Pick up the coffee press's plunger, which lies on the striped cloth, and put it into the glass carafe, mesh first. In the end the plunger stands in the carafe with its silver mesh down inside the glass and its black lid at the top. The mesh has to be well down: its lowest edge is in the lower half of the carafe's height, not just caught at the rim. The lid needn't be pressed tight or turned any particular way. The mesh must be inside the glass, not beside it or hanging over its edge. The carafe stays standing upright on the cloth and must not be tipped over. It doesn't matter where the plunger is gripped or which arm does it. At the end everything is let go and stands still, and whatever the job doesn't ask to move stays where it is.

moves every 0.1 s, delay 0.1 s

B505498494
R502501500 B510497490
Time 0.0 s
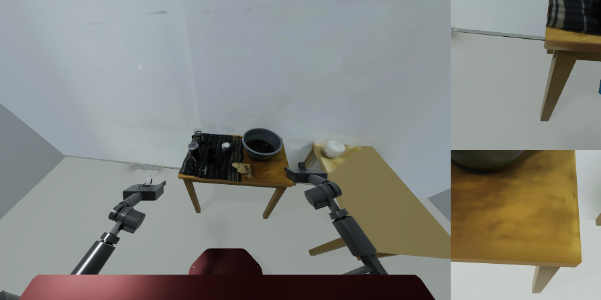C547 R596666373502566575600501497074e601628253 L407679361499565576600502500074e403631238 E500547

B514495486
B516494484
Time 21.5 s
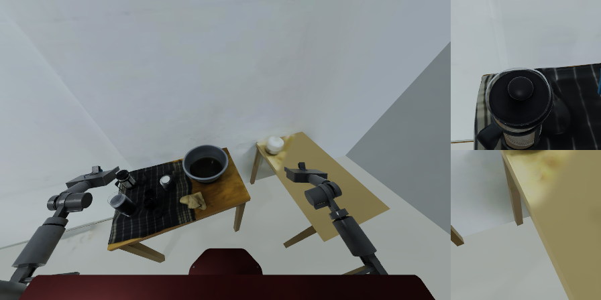C547 R594664368502566575600501497074e599627248 L342661366482553583598500522073e378621242 E500547

hold
hold
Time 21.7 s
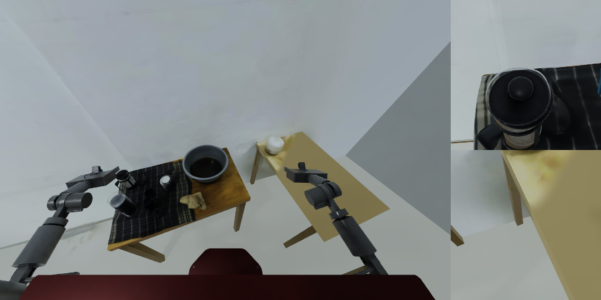C547 R594664368502566575600501497074e599627248 L342661366482553583598500522073e378621242 E500547

done
